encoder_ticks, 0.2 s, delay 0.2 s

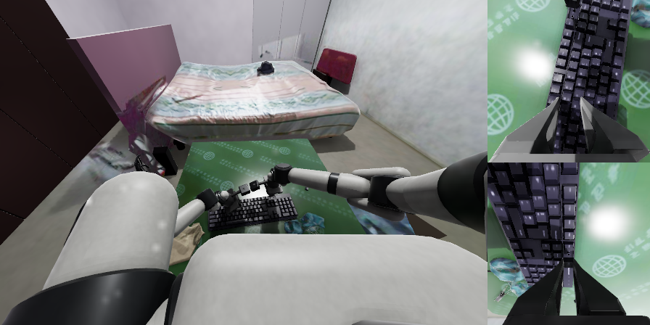R joints -36 24 -67 -85 -30 41 -62, 473 -70 55, -1 -1 -100, 99 16 -1, 15. L joints 3 44 -33 -114 -10 35 -41, 419 87 36, 19 -50 -85, -94 -35 0, 34. Torso joints 398. Base. Camera 63 57 695, 71 1 -71, 1 -100 -1
1644,2321,1287,1085,1711,2520,1344,15,2080,2552,1677,750,1940,2444,1585,34,398,0,0,2048

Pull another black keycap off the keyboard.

1634,2409,1301,1033,1752,2520,1351,0,2080,2552,1677,750,1940,2444,1585,35,398,0,0,2048
